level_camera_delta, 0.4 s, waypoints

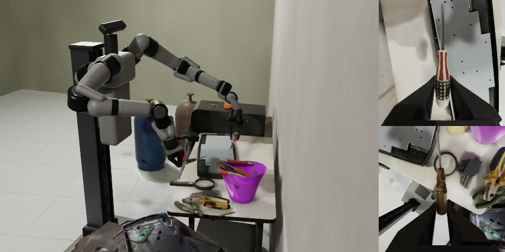R -43 714 1524, 27 94 21, 29 13 -95, 21. L 215 739 1858, -8 94 -34, -97 1 24, 30. Camera 833, 0 34 94, 100 0 0

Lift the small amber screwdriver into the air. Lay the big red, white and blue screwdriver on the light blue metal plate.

R550450580541498472479 L450500560502498500470
